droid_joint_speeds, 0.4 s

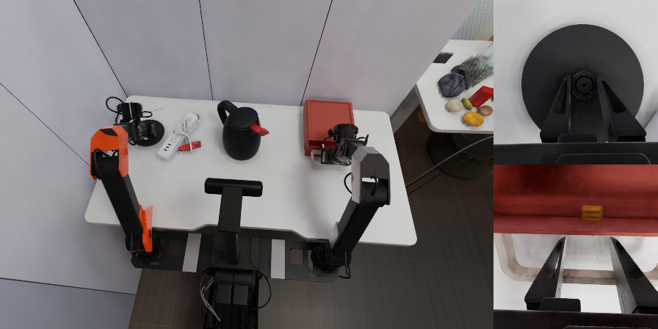R joints -2 107 -63 23 2 -1, 361 -339 22, 36 -1 -93, -1 -100 0, 44. L joints 11 113 -66 4 -1 1, 443 418 32, 58 12 -81, 19 -98 -1, 28. Camera -181 -24 961, 47 2 -88, 7 -100 2

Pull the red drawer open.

[-0.02, -0.60, 0.75, -0.15, 0.01, -0.02, 0.53, 0.00, -0.08, -0.18, 0.25, 0.00, 0.01, 1.00]
